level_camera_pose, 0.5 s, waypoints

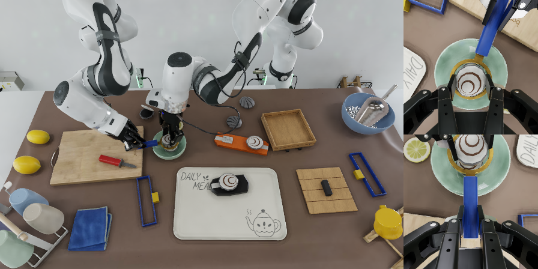R -216 804 535, 48 87 11, 24 -1 -97, 20. L -119 806 558, -18 98 -12, -56 0 83, 50. Camera 891, 1 81 58, 100 -1 0
R446701384548587511524499403020 L470701390482598488444500583050

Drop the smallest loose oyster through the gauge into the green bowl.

R446701384548587511524499403000 L471701390483598489444500583069
